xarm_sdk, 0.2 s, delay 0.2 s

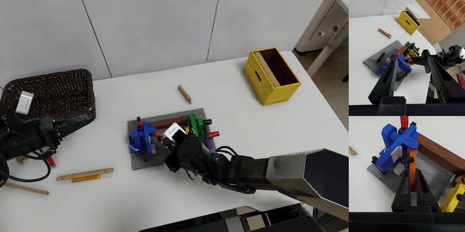R 294 12 91, 73 48 -50, 58 -82 6, 9. L 336 200 227, 32 -93 -18, -70 -36 61, 49. Camera 43 44 671, 49 -11 -86, -22 -98 0
right.set_servo_cartesian([294.3, 11.9, 90.5, 173.4, -60.1, 40.9])
right.set_gripper_position(80)
left.set_servo_cartesian([335.7, 199.8, 227.1, 106.2, -50.4, 6.5])
left.set_gripper_position(459)

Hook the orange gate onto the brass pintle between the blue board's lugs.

right.set_servo_cartesian([288.9, 23.3, 90.3, 174.2, -60.0, 28.9])
right.set_gripper_position(0)
left.set_servo_cartesian([335.6, 199.7, 227.1, 106.1, -50.4, 6.4])
left.set_gripper_position(461)
